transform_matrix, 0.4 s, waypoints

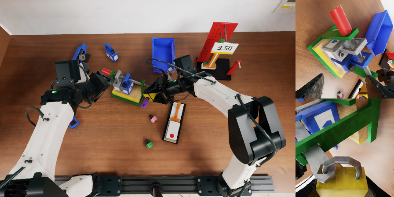R 345 34 111, -5 86 -51, -40 -49 -78, 44. L 365 201 171, 55 -38 -75, 40 -67 63, 52. Camera 56 36 790, 37 1 -93, -1 -100 -1
right matrix: 0.916 -0.397 -0.053 0.345 -0.162 -0.487 0.858 0.034 -0.367 -0.777 -0.511 0.111; gripper: 0.044
left matrix: 0.735 0.396 0.551 0.365 0.642 -0.669 -0.376 0.201 0.220 0.630 -0.745 0.171; gripper: 0.052

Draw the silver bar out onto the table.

right matrix: 0.969 -0.236 -0.075 0.331 -0.106 -0.668 0.737 0.038 -0.224 -0.706 -0.672 0.107; gripper: 0.030
left matrix: 0.467 0.662 0.586 0.415 0.874 -0.243 -0.421 0.237 -0.136 0.709 -0.692 0.161; gripper: 0.053
